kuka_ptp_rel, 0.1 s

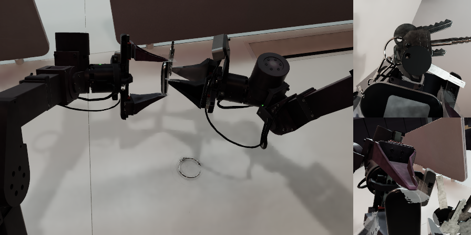R joints 23 110 55 66 -45 17, 405 -2 201, 36 93 11, 92 -34 -21, 46. L joints -14 112 82 -5 70 -78, 412 29 198, 3 -98 -19, 42 -16 90, 72. Camera -113 104 683, 64 -13 -75, -20 -98 0

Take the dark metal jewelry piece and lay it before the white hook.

R: PTP_REL {A1 0.27, A2 0.25, A3 0.57, A4 -0.38, A5 0.27, A6 -0.07}
R: GRIP(45.9)
L: GRIP(31.1)
